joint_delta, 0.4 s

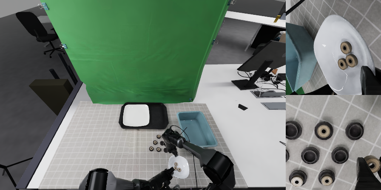R joints 38 99 -65 -10 67 109, 244 -145 80, -1 -20 -98, -91 -41 9, 21. L joints -88 101 -50 95 22 -26, 107 -124 85, 40 -64 -66, -37 55 -75, 3. Camera -48 33 923, 69 1 -72, 0 -100 -2

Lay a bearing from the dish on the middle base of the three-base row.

R492594390510465481487 L500501500500499500497
